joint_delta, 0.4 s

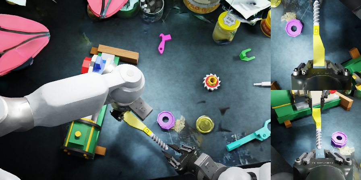R joints -46 21 -63 129 51 -6 38, 263 -110 46, 58 41 -70, 57 -82 -1, 25. L joints -14 -71 80 -93 1 22 68, 397 -7 71, 0 0 -100, -56 83 0, 32. Camera 91 33 1278, 30 -7 -95, -23 -97 0

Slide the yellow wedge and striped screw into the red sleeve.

R500500500500500500500499 L400553446459443497589468
